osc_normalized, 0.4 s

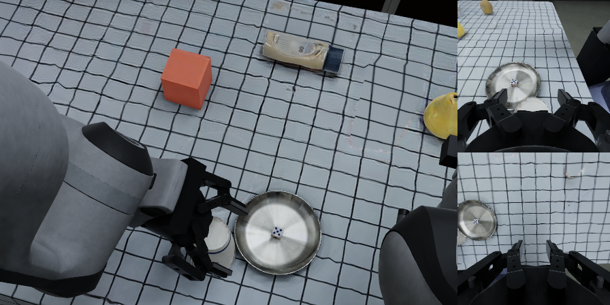R 359 -222 172, 0 0 -100, -2 -100 0, 40. L 337 27 69, 1 -75 -66, -100 0 0, 85. Camera 124 -24 844, 41 11 -91, 27 -96 0

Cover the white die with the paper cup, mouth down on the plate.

[0.000, 0.000, 0.000, 0.000, 0.000, 0.000, 0.07, 0.001, 0.003, -0.004, 0.000, 0.000, 0.000, -1.00]
